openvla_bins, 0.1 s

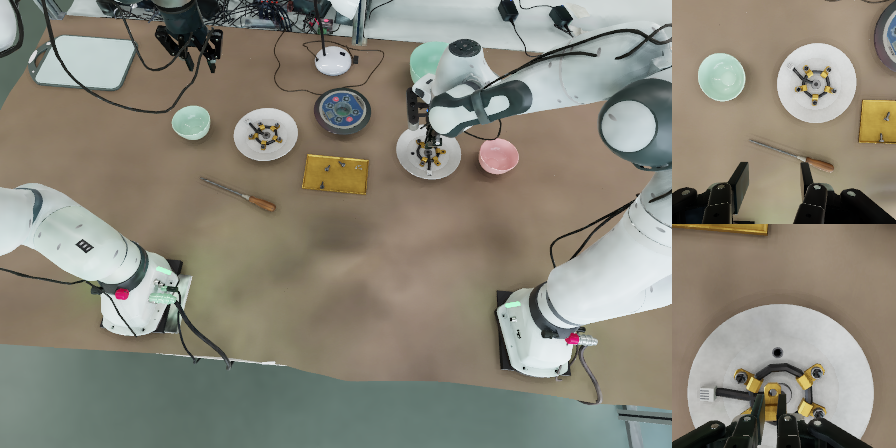R 281 -246 1150, -1 40 92, -1 -92 40, 15. L -310 -365 875, -2 40 92, 100 7 -1, 46. Camera 1044, 1 -40 -92

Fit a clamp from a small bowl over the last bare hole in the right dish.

126 128 129 128 128 127 0 128 128 128 128 128 128 132
